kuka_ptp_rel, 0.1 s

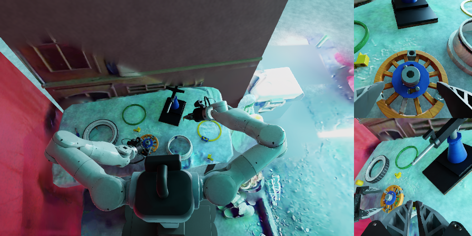R joints 25 -32 -47 -100 118 25 16, 459 -122 230, 29 70 -66, 50 -69 -51, 7. L joints -14 -40 67 -122 -92 -11 28, 366 139 74, 55 -39 -74, -58 -81 -1, 77. Camera -169 -33 1320, 50 -3 -86, -5 -100 0

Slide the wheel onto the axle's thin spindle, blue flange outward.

R: GRIP(0.0)
L: PTP_REL {A1 0.56, A2 -0.48, A3 -0.43, A4 0.48, A5 -0.26, A6 -0.18, A7 0.01}
L: GRIP(78.3)
